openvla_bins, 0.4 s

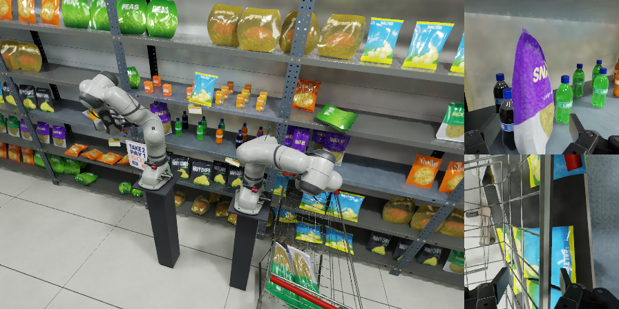R 560 226 1728, 17 48 86, 42 -82 38, 64. L -674 -265 1840, 72 -22 66, 68 44 -59, 83. Camera 1415, 6 -83 -56

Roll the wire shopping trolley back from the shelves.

127 133 121 124 127 130 185 128 128 128 128 128 128 242
